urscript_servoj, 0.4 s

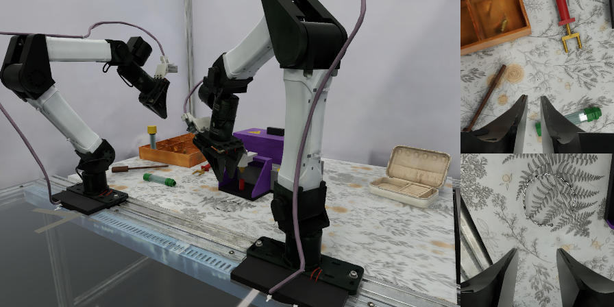R joints 62 88 63 -49 -3 -15, 133 -43 98, 9 28 -95, 98 -22 3, 34. L joints 2 54 55 -44 15 11, 261 285 214, 72 -21 -66, -26 -96 1, 13. Camera -482 -471 350, 81 53 -26, 55 -84 -1
servoj([1.0888, 1.5276, 1.0952, -0.8553, -0.0558, -0.2578]) # right
rq_move(161) # right
servoj([0.0290, 0.9473, 0.9616, -0.7727, 0.2651, 0.1957]) # left
rq_move(219) # left

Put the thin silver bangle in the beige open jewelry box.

servoj([1.0992, 1.5906, 1.0364, -0.7892, -0.0852, -0.3109]) # right
rq_move(160) # right
servoj([0.0364, 0.9566, 0.9759, -0.7666, 0.2599, 0.2025]) # left
rq_move(216) # left
